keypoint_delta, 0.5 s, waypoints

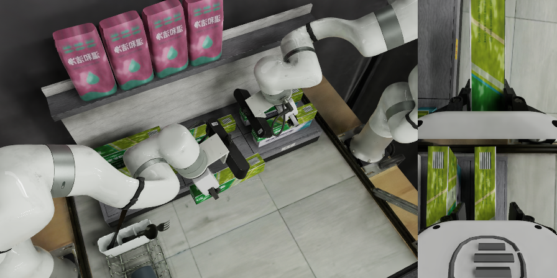R 252 881 620, 36 91 19, 42 2 -91, 67. L 12 880 376, 28 96 6, 46 -8 -88, 36. Camera 1070, 1 86 51, 100 -1 0

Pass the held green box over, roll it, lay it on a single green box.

R496453426424470559444533531 L489461520540472480540496448
